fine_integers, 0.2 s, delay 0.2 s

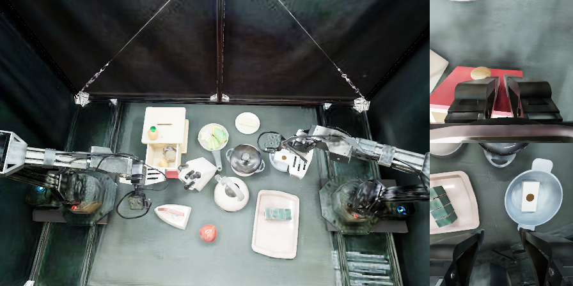R 102 -257 145, 0 0 -100, 96 -28 0, 47. L 66 225 68, 13 -12 -98, -2 99 -13, 5. Camera -210 -12 1015, 40 2 -91, 3 -100 -1
10177,-25747,14513,25127,18837,-66,4703,6629,22459,6844,-444,30098,-1912,465

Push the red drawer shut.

10171,-25555,14610,25140,18853,-19,4836,12613,23482,5176,-499,28271,-1241,448
